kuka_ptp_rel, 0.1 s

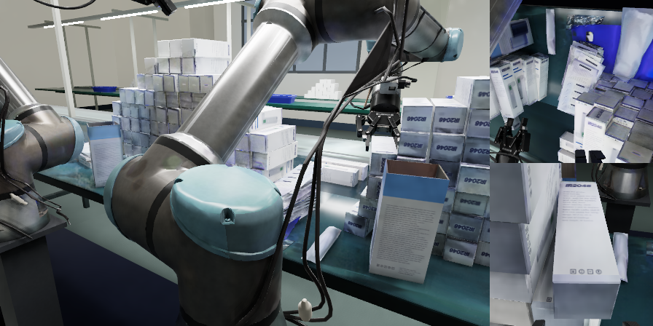R joints 80 -41 48 -48 -106 -14, 585 -350 159, -76 -14 -64, -19 98 0, 59. L joints 17 -131 111 -105 -75 -74, 288 61 475, 42 -46 -78, 1 86 -50, 5. Camera -245 -486 347, 80 53 -29, 55 -84 0

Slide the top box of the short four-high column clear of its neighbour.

R: PTP_REL {A1 -0.05, A2 -0.42, A3 0.75, A4 -0.35, A5 -0.04, A6 -0.04}
R: GRIP(58.5)
L: GRIP(5.8)
